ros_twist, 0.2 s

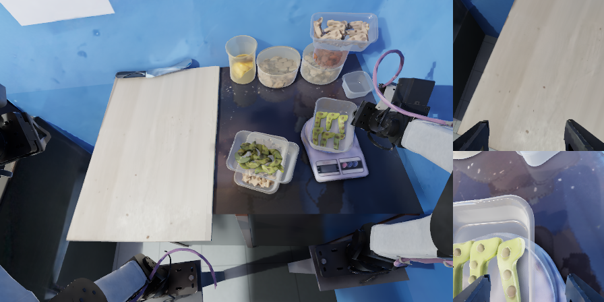R 353 -368 97, 66 -9 -74, -42 -87 -27, 44. L 258 379 358, 54 14 -83, 24 -97 -1, 46. Camera -2 1 703, 46 5 -89, -11 -99 -11

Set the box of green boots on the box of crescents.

right_twist: {linear: {x: 0.008, y: 0.008, z: -0.069}, angular: {x: -0.01, y: -0.01, z: 0.00}}
right_gripper: {position: 0.045}
left_twist: {linear: {x: 0.000, y: 0.000, z: 0.000}, angular: {x: 0.00, y: 0.00, z: 0.00}}
left_gripper: {position: 0.045}
